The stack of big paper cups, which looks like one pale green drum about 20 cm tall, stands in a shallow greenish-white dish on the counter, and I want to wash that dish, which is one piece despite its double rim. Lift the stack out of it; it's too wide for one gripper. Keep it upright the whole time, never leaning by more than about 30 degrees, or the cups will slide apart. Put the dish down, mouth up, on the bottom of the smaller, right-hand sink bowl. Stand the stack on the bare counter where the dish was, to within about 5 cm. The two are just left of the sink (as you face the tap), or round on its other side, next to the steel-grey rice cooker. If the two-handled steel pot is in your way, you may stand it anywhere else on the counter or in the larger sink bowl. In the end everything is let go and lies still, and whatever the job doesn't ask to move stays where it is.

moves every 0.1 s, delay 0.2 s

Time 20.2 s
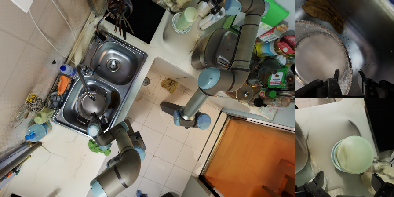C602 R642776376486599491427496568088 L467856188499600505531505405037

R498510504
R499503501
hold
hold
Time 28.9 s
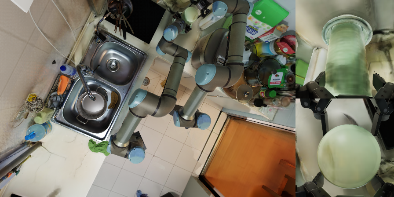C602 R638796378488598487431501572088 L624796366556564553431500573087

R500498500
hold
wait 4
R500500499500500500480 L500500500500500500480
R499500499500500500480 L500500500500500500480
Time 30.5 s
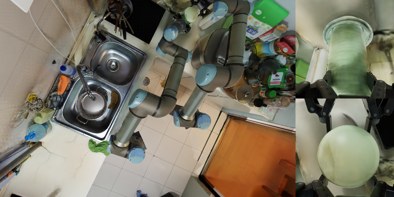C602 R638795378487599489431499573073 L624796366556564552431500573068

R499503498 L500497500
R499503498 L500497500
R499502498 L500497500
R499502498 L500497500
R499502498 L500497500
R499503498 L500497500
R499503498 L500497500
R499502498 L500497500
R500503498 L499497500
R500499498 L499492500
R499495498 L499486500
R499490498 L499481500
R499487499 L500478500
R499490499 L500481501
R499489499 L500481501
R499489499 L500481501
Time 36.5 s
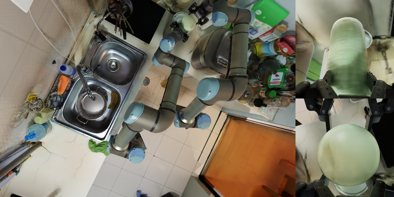C602 R629783360487598488431500573070 L615783347556564552431500573068

R490499484 L491497486
R490499484 L491497487
R490499484 L491497487
R491500484 L492498487
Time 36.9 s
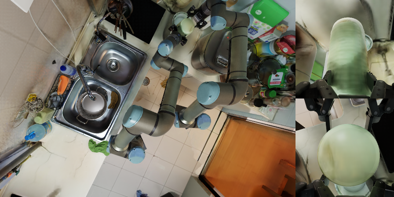C602 R626783355487598488431500573070 L612783342556564552431500573068

R490501484 L491499486
R491504485 L492501487
R491506485 L492503488
R493510488 L494507491
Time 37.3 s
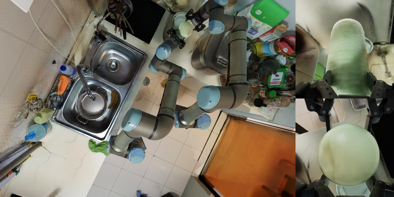C602 R623784349487598488431500573070 L609784336556564552431500573068

R494512491 L495509494
R496509494 L497506497
R497509496 L498506499
R498510497 L499507500
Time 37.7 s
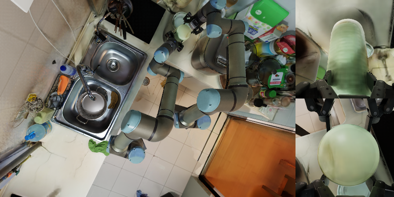C602 R622787346487598488431500573070 L608787333556564552431500573068

R498511497 L499509500
R498511497 L499508501
R498511498 L499508501
R498511498 L499508501
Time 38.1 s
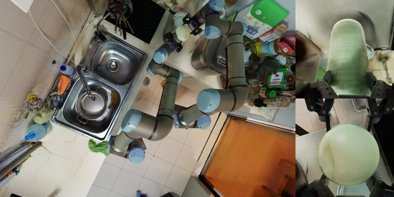C602 R622789346487599489431499573070 L608790333556564552431500573068

R498510497 L499507500
R498509497 L499506500
R498508497 L499505501
R498508498 L499505501
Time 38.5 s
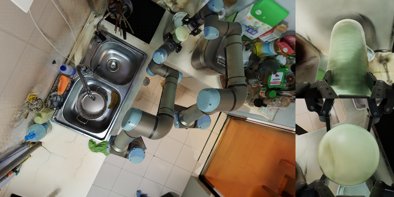C602 R622792346487599489431499573070 L608793333556564552431500573068

R498508498 L499504501
R498507497 L499504501
R498506497 L499503501
R498506497 L499502501
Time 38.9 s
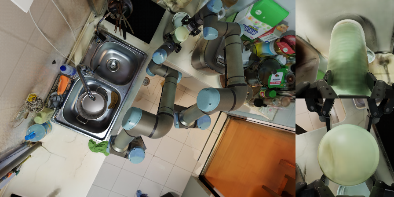C602 R622794346487599489431499573070 L608795333556564552431500573068

R498506497 L499502500
R498506497 L499502501
R498505497 L499501501
R498505498 L499501501
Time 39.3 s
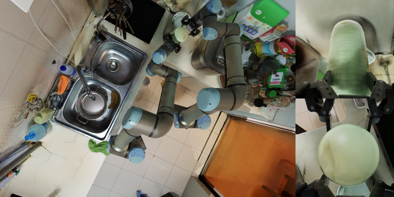C602 R622795346487599489431499573070 L608796333556564552431500573068

R498505498 L499501501
R498506498 L499501501
R498506497 L499501501
R498506497 L499501501
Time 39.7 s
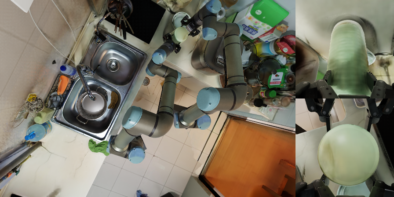C602 R622796346487599489431499573069 L608797333556564552431500573068

R498505497 L499501501
R498505498 L499501501
R498506497 L499501501
R498505497 L499501501
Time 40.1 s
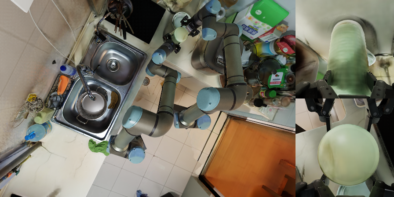C602 R622797346487599489431499573069 L608798333556564552431500573068

R498504497
R498503497
R498503497
R498503497 L499498501
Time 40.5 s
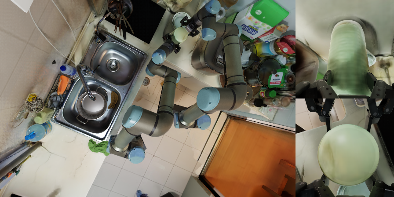C602 R622798346487599489431499573069 L608799333556564552431500573068

R498502497 L499498501
R498502497 L499498501
R498502497 L499498501
R498502497 L499498501
R498503497 L499498501
R498503497 L499498501
R498502497 L499498501
R498502497 L499498501
R498502497 L499498501
R498502497499500500519 L499498501500500500520
R498502497499500500519 L499498501500500500520
R498502497499500500518 L499498501500500500519
R499500500500500500505 L499498500500500500507
R502496502 L497494497
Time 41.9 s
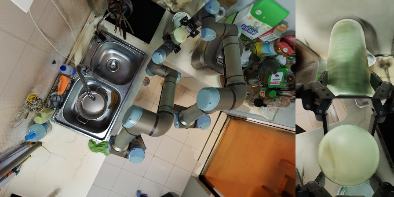C602 R621799345487598488431500573085 L608799333556565552431501573084

R505491505 L494489495
R507489507 L493487493
R508489507 L492487494
R508490507 L493487493
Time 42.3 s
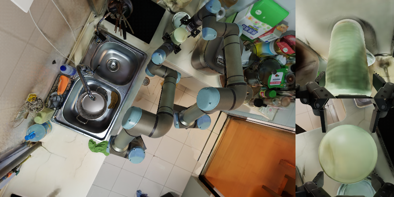C602 R622796346487598488431500573087 L606797332556565552431501573087

R508489507 L493487494
R505494504 L496492496
R502499501 L497496498
R501501500 L499498499
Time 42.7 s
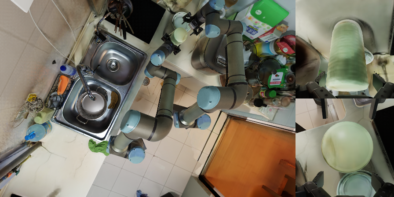C602 R624792348487598488431500573087 L604793330556565552431501573087

L499498499
hold
hold
hold
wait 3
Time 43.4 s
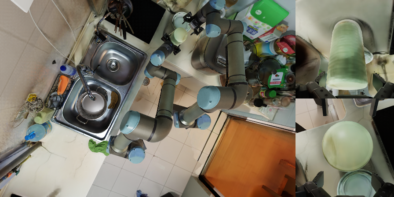C602 R625792348487598488431500573087 L604792330556565552431501573087

L487494502500498500500
L452477506500492501500
L401452507499484501500
L354430499498477502500
L395450495498484501500
L379444480498481501500
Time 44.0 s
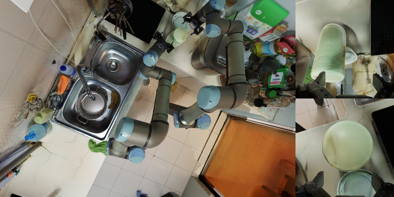C602 R625792348487598488431500573087 L581781331548566558423500563087

L354435458497475501500
L371442461498478501500
L379445444498478501500
L374445422497476500500
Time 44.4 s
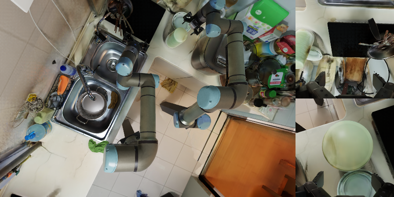C602 R625792348487598488431500573088 L524754319526568568407500536087

L390451430497478500500
L413460426498481500500
L423466422498481500500
L433468430499484500500
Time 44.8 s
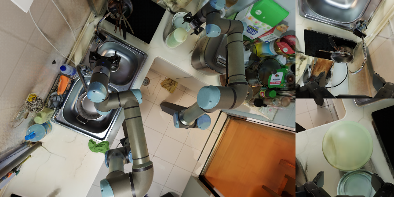C602 R625792348487598488431500573088 L491740298511571570401501514087

L459480448498489500500
L475489466498493500500
L479490472499494500500
L495499494
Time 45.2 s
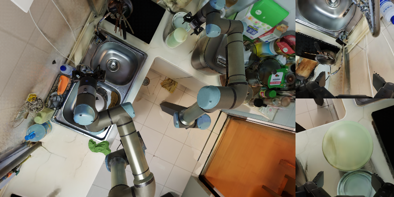C602 R625792348487598488431500573088 L470730275498572569400501496087

hold
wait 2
R499507507500496498500
R495525525500487493500
R487549547501476486500
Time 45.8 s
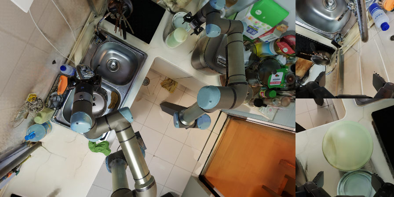C602 R625792349487599488431500572088 L467729270496572569400501492087

R478568560501468481500
R471574561501466480500
R470568551500470482500
R477548533500480488500
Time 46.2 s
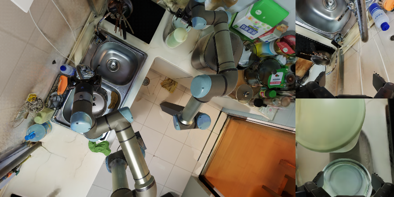C602 R620810365509599488414513549088 L467729270496572569400501492087

R488523514500490494500
R496506503
R498500500
hold
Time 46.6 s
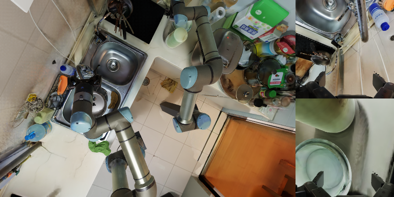C602 R613826377525596493407526527088 L467729270496572569400501492087

hold
hold
hold
hold
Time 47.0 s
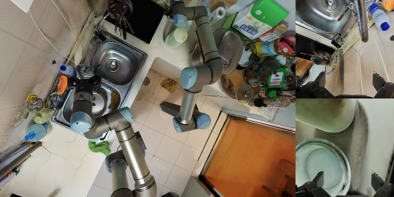C602 R613826377525596493407526527088 L467729270496572569400501492087

R501503500500501500460
R502506501500501500460
R503508501500500500460
R504508501500500500477
R504507500500500500494
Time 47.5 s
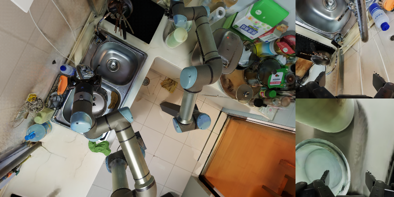C602 R613828377525597493408526528052 L467729270496572569400501492087

R504506501
R504506501
R504506501
R503505501
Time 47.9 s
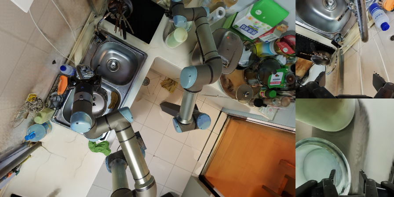C602 R614829377525597493408526528047 L467729270496572569400501492087

R503505500
R503504500
R503504500
R502503501
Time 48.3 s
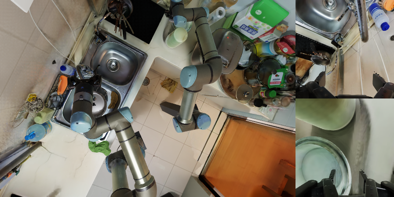C602 R614831377525597493408526528047 L467729270496572569400501492087

R502504501
R503503501
R503503501
R503503501
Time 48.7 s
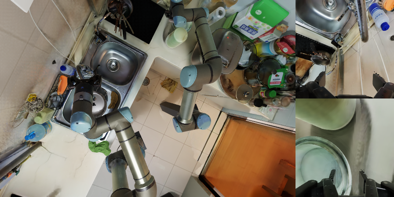C602 R615832377525597493408526528047 L467729270496572569400501492087

R502504500
R503503500
R503503501
R503503501
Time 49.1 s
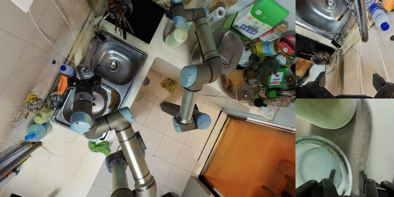C602 R615833377525597493408526528047 L467729270496572569400501492087

R502503501
R502502501
R502502500
R502501500
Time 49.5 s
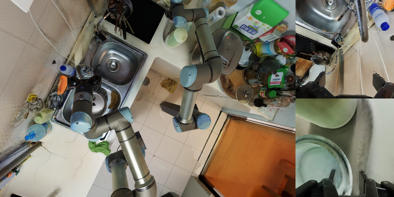C602 R615834377525597493408526528047 L467729270496572569400501492087

hold
hold
hold
R501500500500500500460
R500500500500500500460
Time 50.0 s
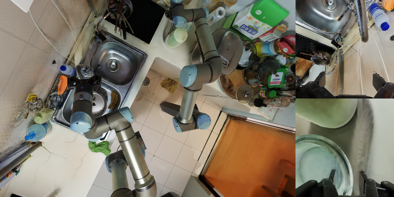C602 R616834377525597493408526528047 L467729270496572569400501492087

R500500500500500500460
R500499500500500500472
R500499500500500500480
R500499500500500500480
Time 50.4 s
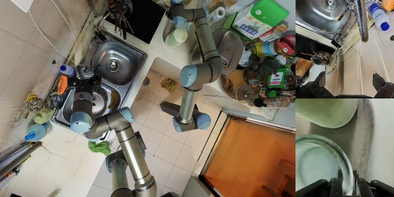C602 R616834377525596493408526528021 L467729270496572569400501492087

R500495501500500500480
R500490501
R500486501
R500485501
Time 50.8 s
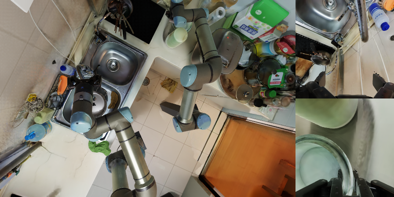C602 R616834377525596492408526528021 L467729270496572569400501492087

R500485501
R500485501
R500489501
R500493501
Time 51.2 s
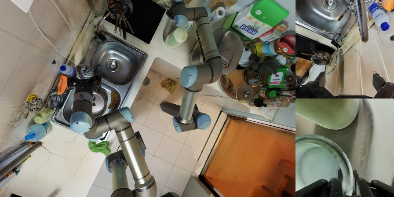C602 R616829377525596492408526528021 L467729270496572569400501492087

R500497501
R500498501
R500498501
R500498501
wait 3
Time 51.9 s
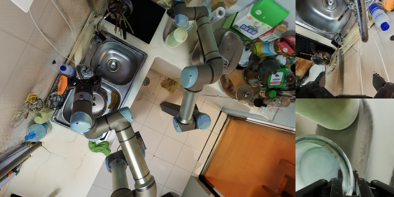C602 R616827377525596492408526528021 L467729270496572569400501492087

hold
R502487500
R506453501500499501490
R513410498500497501490
R518378491500496501490
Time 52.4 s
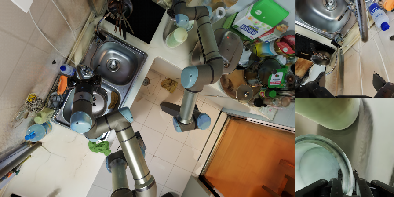C602 R616824377525597492407526527021 L467729270496572569400501492087

R520370481500496500490
R518385476
R512422480
R506465489
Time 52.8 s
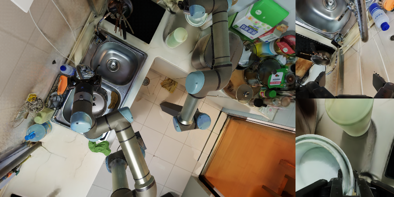C602 R623777372525597494406525523021 L467729270496572569400501492087

R502492497
hold
hold
hold
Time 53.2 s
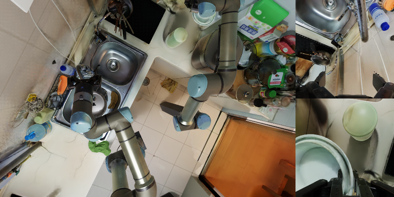C602 R625768369525597494406525523021 L467729270496572569400501492087

R490502498500496500490
R463506490500488501490
R424511476500476501490
R388516457499466502490
R366521435499457502490
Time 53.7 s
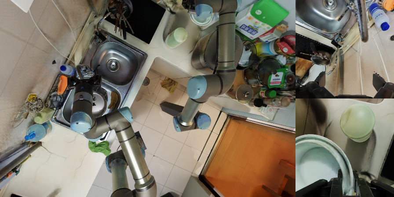C602 R617769367525597496404525514021 L467729270496572569400501492087

R409515452499471502490
R408517437500467502490
R398521415500460502490
R410519422500465501490
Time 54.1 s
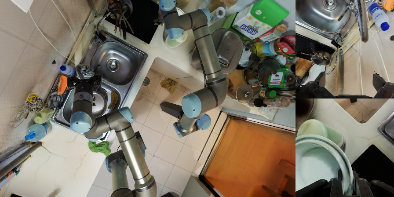C602 R577775348522597506407523470021 L467729270496572569400501492087

R422518415500466501490
R426522401501462500490
R435521409500467500490
R453517418501471500490
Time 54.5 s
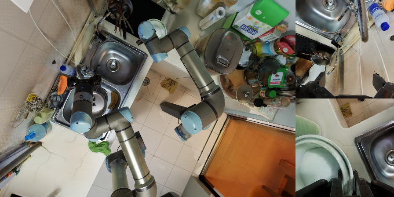C602 R546782319516598515428521434021 L467729270496572569400501492087

R461517418500472501490
R458520402500467500490
R478512439500480500490
R491506472500491500490
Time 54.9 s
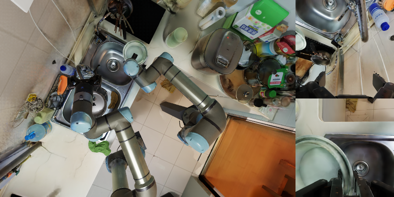C602 R527790285508598520462522410021 L467729270496572569400501492087

R498501493
hold
hold
hold
